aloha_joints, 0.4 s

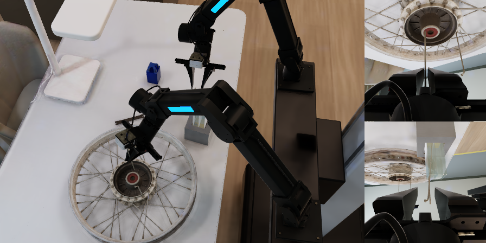R joints -10 116 59 -41 -52 -97, 312 -166 201, 3 81 -59, -99 9 7, 26. L joints -29 138 99 -37 -46 -73, 483 131 189, 46 57 -68, -76 65 3, 2. Camera 246 607 1218, 8 -52 -85, -99 -15 0
[-0.502, 2.413, 1.724, -0.647, -0.799, -1.270, 0.02, -0.175, 2.022, 1.036, -0.719, -0.909, -1.702, 0.31]

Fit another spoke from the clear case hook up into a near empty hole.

[-0.502, 2.413, 1.725, -0.648, -0.799, -1.270, 0.00, -0.171, 2.032, 1.037, -0.761, -0.930, -1.700, 0.31]
